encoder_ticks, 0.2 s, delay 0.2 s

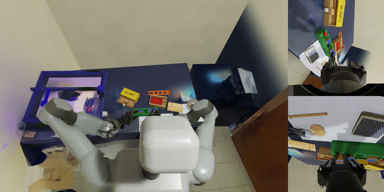R joints 16 67 -102 105 -75 -29 -74, 517 -61 66, 80 -3 -59, -5 99 -11, 28. L joints -53 -48 138 -122 160 -6 37, 430 77 199, 60 -64 -49, 55 -12 83, 44. Camera -87 24 1347, 50 0 -86, -1 -100 -1
2231,2813,891,3241,1194,1719,1206,28,1446,1503,3617,660,3870,1975,2474,44

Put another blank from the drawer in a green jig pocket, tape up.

2172,2768,903,3241,1088,1672,1209,0,1446,1503,3617,660,3870,1975,2474,45
